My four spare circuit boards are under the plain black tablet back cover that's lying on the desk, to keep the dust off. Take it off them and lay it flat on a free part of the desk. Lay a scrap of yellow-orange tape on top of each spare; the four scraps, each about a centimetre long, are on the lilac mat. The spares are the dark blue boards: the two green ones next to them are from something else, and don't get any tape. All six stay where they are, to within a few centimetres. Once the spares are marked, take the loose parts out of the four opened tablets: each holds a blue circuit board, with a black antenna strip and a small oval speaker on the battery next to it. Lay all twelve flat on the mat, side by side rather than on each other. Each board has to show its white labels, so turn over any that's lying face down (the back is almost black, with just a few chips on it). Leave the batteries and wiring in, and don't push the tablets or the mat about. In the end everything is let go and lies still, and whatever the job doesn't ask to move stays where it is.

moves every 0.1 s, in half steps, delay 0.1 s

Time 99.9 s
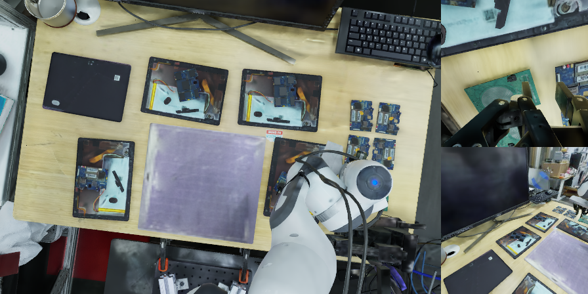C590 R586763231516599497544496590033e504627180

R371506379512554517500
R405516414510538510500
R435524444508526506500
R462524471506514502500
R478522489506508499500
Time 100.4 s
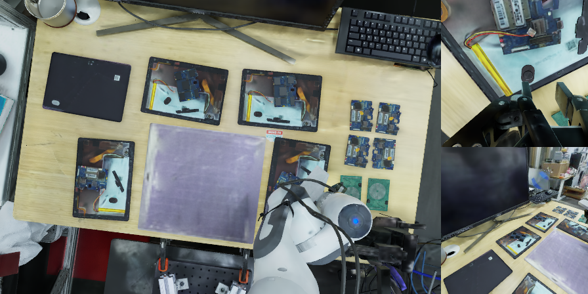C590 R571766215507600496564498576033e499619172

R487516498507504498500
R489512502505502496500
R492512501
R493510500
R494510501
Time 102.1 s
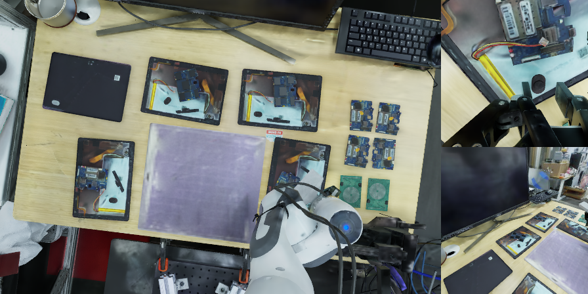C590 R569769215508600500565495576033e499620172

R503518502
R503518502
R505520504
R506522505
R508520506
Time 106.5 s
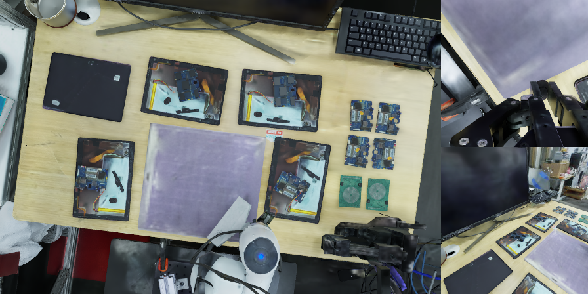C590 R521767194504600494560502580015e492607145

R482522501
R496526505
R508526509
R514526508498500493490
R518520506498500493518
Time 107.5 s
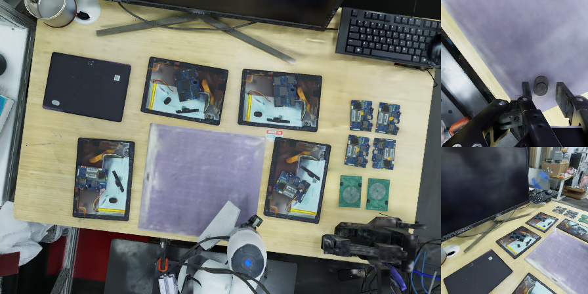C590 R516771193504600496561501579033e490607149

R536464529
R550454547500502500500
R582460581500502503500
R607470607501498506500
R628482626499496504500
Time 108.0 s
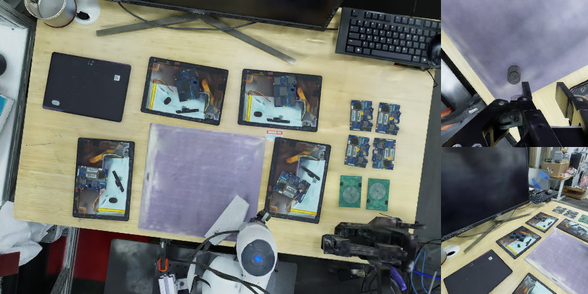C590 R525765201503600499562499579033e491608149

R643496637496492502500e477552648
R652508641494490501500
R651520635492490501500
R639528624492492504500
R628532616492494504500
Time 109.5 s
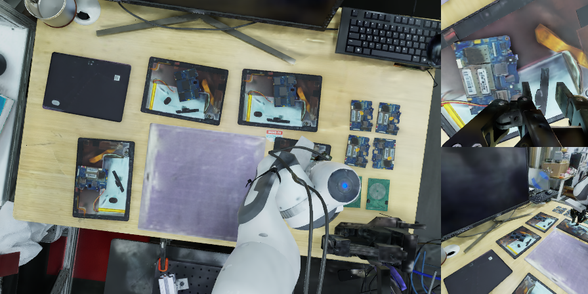C590 R562768237502600501557498582033e494625181

R505508504
R503508502
R500506503
hold
hold
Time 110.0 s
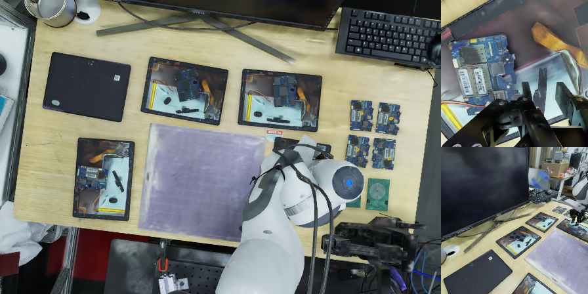C590 R563769238500600499557500582033e495626182

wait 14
R498500503
R495504506502498501500
R494508511
R494508511
R497514510
R500520507
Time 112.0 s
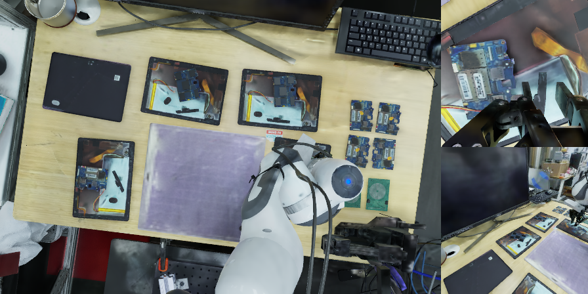C590 R562769239499600500557500582033e495627182

R502522507
R506528505
R508532503
R511532506
R512534507
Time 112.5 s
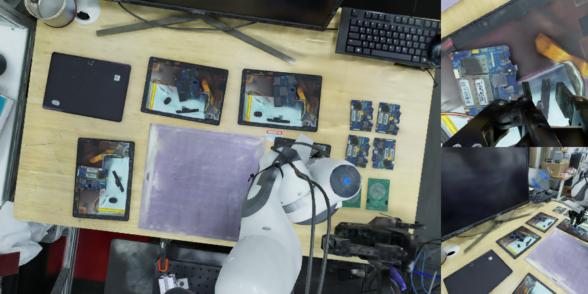C590 R560772238498600500557502582033e496627183

R516534509
R500500500500500500500
hold
hold
hold
R500500500500500500467
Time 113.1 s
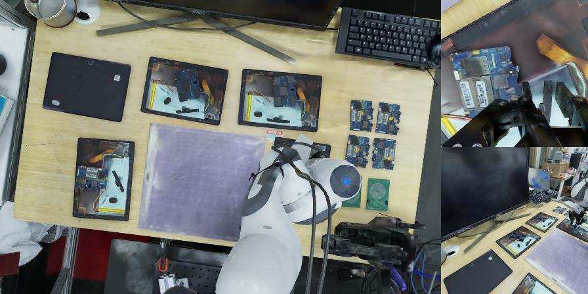C590 R560772238498600500557502582033e496628183

R501500498500500500467
R501502498500500500470
R500502497500500500480
R500502497500500500489
R501502498500500500494
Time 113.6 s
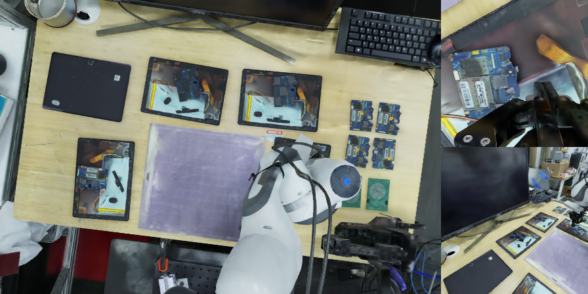C590 R560772239497600500557501582006e496628183

R501502498500500500494
R501502498498500499494
hold
R501488498
R501474498
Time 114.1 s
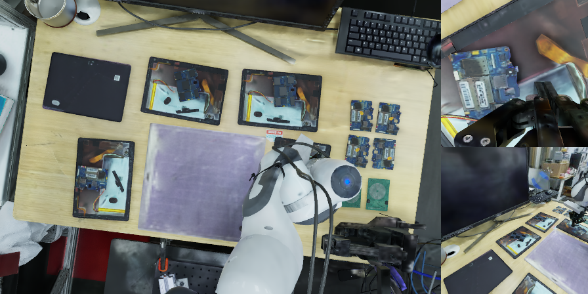C590 R560772238497600500557502582006e496627182

R475460484500494500494
R450450470500488500494
R401454441500478500494
R364462421501468498494
R338474406502460497494
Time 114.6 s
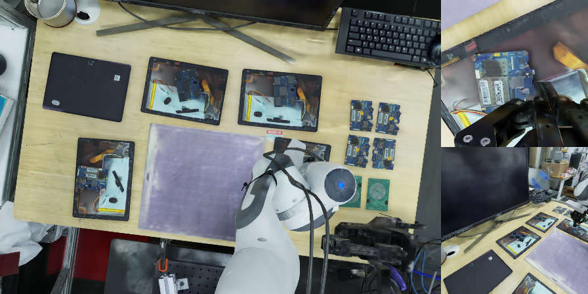C590 R551767234497600498549503587006e493621175

R327480398505456496494
R327484394505456496494
R332484394507456498494
R352486407507462498494
R370490420508468499494
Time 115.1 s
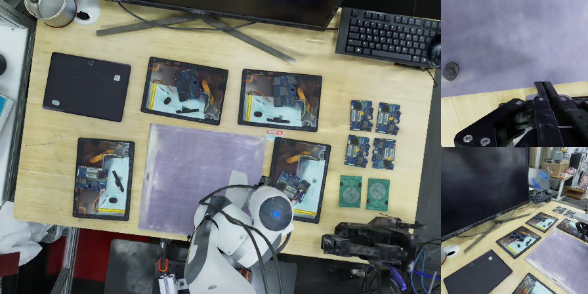C590 R520767216500600496521504598006e486611160

R406502445507480500494
R433512463507488500494
R466520482507494500494
R485526496506498499494
R499526504
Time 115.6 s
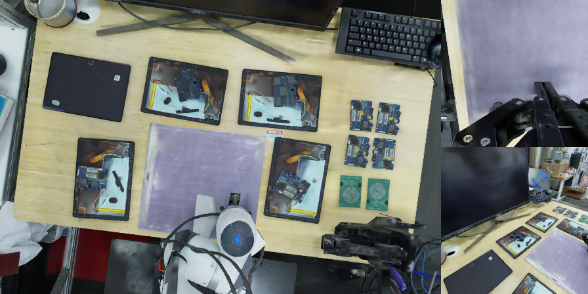C590 R506769207499600499511502599006e485608153

R510526507
R516520505502500497523
R520514507502500497523
R520508510502500497522
R519504512502502497512
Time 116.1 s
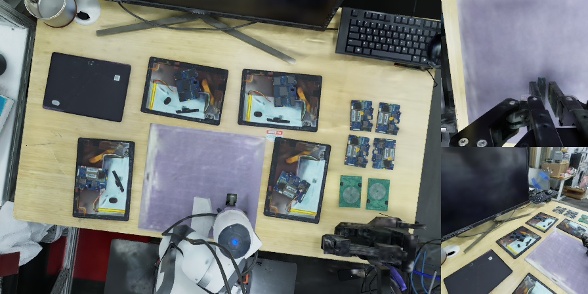C590 R505771206498600499510501600026e483609156

R518490513
R518476513
R538464519502506497540
R551454526501514498540
R586460539502524501540
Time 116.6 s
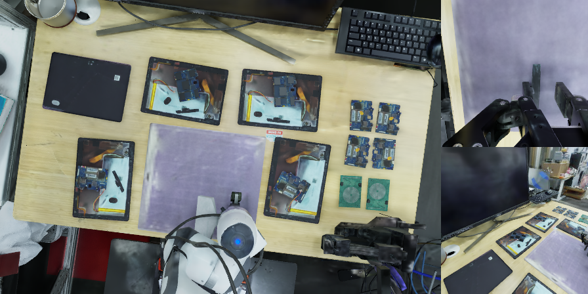C590 R511769208501600500511500599041e485609155

R616468552500530503540
R645480561498536503538
R662492564496536502529
R668510563494534501520
R665524563493532500511
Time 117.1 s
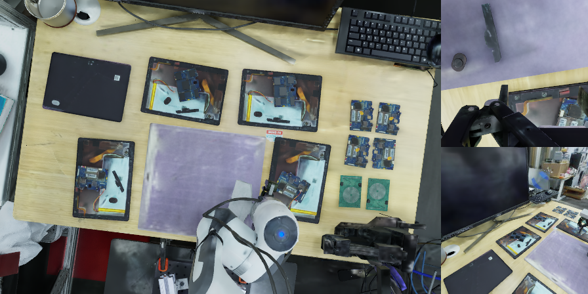C590 R534763218500600503532497595086e489611158

R629544551493524500500
R592558544493518500500
R548564529494510501500
R523560520494504501500
R509546514
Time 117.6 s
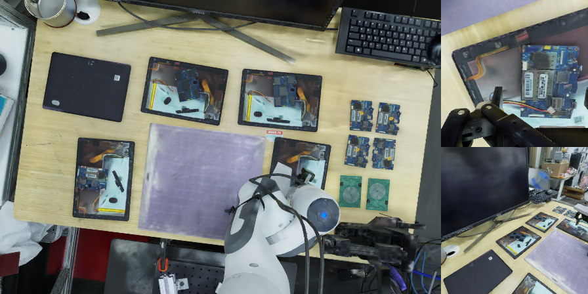C590 R551770224501600501543499590088e492618172

R508532513
R509518512
R512508511
R512504511
R510502510
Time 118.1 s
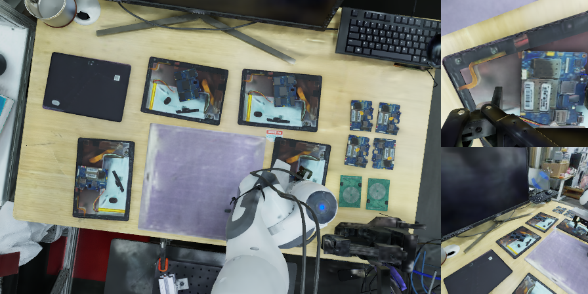C590 R551774224500600499543501590088e493622177

R508502509
R508504509
R508504506
R506504505
R505502504
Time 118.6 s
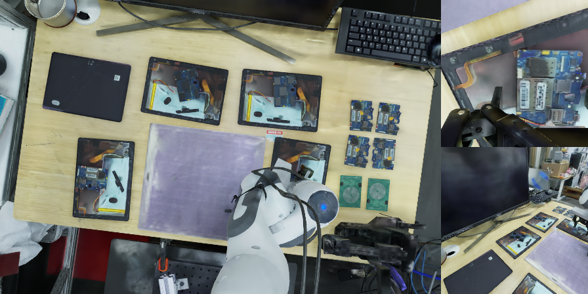C590 R552774225500600500543500590088e493622177

R502502501
R502500501
hold
hold
hold
R501498498500500500460
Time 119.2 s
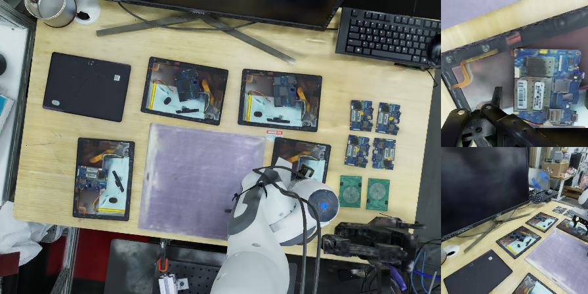C590 R552774225500600500543500590088e493623178

R501498498500500500460
R501498498500500500461
R500500497499500502470
R495504486498500503480
R495504486498500503480
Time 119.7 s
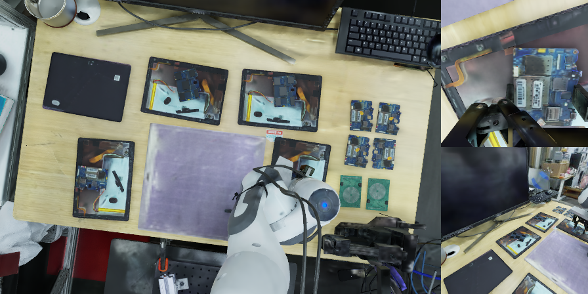C590 R553773227501600501543499590065e493622178

R495504486498500503480
R495504486
R494504488
R494504488
R494494488
R494482488
R469478492
R442472497
R396456502499492502490
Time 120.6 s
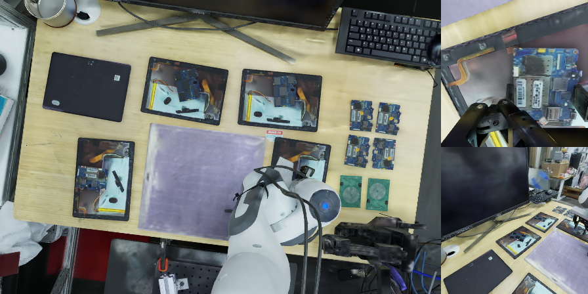C590 R552773226500600500543500590065e492621176

R360440507499482502490
R329442505502468501490
R314452498503458502490
R334468491504458501490
R363482490506462499490
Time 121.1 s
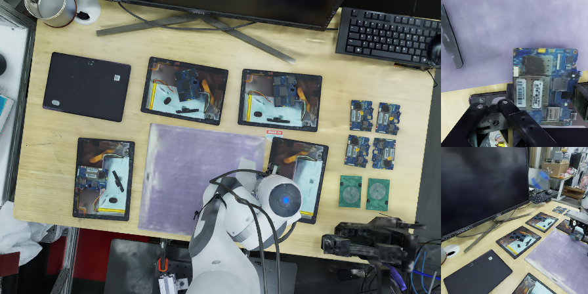C590 R524769226499600497523503597065e484616169

R406500495507472498490
R437512501507482498490
R469516504507490498490
R487518510507494498490
R499516512505496496490
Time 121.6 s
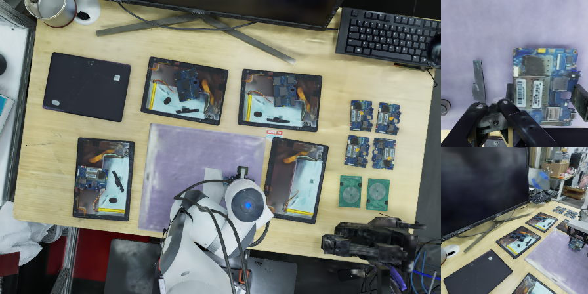C590 R511772224498600498512502599065e481614166

R505514514
R505508514504498498519
R504502518504500498519
R504496521504500498519
R503494522507500498511
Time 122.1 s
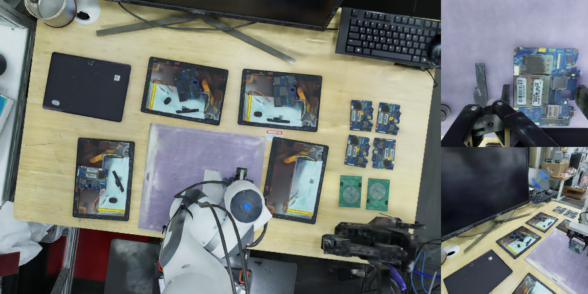C590 R511774223499600497511503599082e481615168

R503480522507500498500
R502466521505500496500
R506450539504500498460
R508436556503500500460
R515440596502502501460
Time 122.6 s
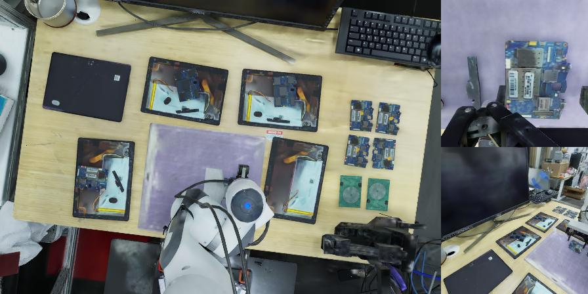C590 R514771227500600500510500599071e481615168

R523450630500504503463
R533468657499504502472
R542486668496506499481
R548504676494506498491
R548514680494508498500
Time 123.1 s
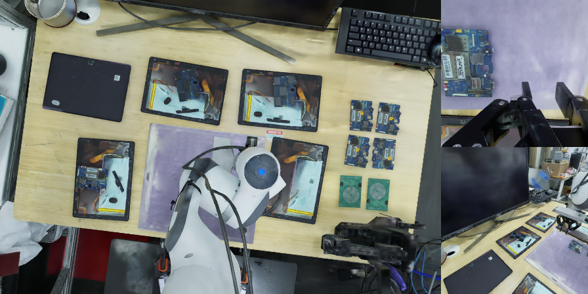C590 R519762252499600502510498599033e481619174

R542522668494508498500
R535524656494508498500
R524528618496506499500
R514528588496506499500
R505524554497504500500
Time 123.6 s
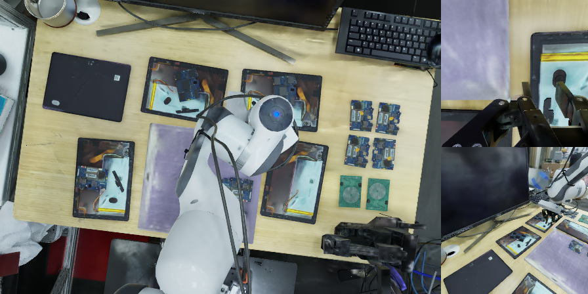C590 R526766276500600501512499599033e482631188

R499518534
R494508521
R494500515
R493494512
R493492512
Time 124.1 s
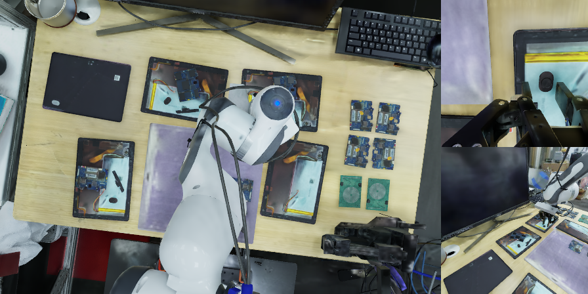C590 R527770278501600501512499599033e482636192

R492492511
R493492510
R495496506
hold
hold
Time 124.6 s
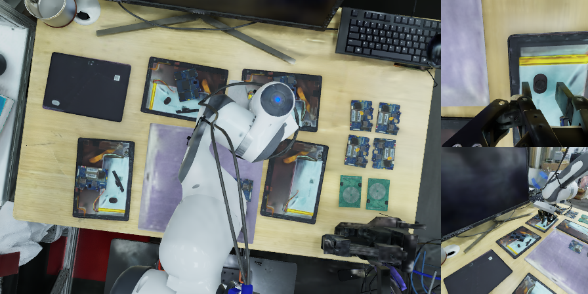C590 R526768280499600501514500599033e482636192

hold
hold
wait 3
R500504503
R501510506498498499500
R501510506
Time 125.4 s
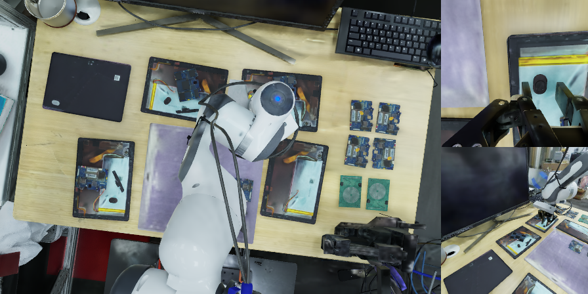C590 R526769280499600500514500599033e482637193

R502516504
R502518501
R502518501
R502518501
R502520504
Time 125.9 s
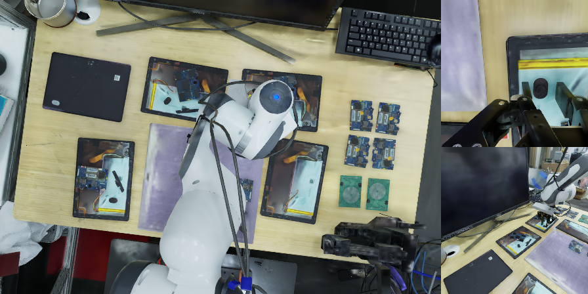C590 R526772280500600499513501599033e482638194

R502518504
R500500500500500500500
hold
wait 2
R500500500500500500467
R501500498500500500467
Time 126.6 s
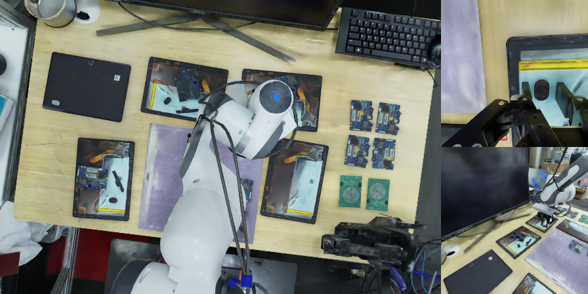C590 R526772280499600499513501599030e483639194

R501500498500500500470
R501502498500500500480
R501502498500500500485
R501502498500500500485
R501488498500500500485
R501474498
R486460472
R472448447
